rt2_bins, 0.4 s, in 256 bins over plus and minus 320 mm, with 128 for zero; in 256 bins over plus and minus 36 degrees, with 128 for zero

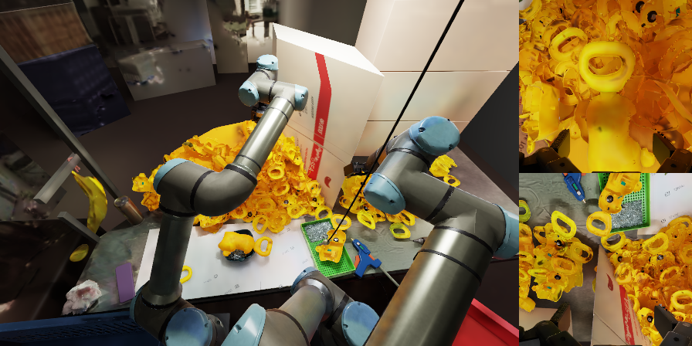R 376 -301 424, 49 -1 -87, 0 100 -1, 88. L 745 -14 353, 13 -1 -99, 32 95 4, 87. Camera -91 29 943, 69 0 -73, -2 -100 -2

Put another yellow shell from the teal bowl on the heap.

0 128 128 128 128 128 128 0 103 129 123 125 132 62 0
